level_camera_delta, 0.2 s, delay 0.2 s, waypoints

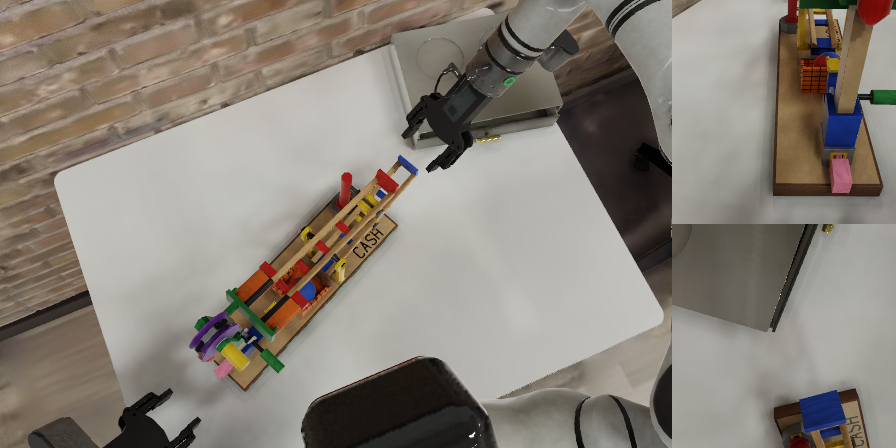R 121 821 345, -42 87 -27, 54 0 -84, 52. L -219 916 -8, 49 69 52, 74 -1 -68, 49. Camera 990, 0 96 27, 100 0 0

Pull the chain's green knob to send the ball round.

done
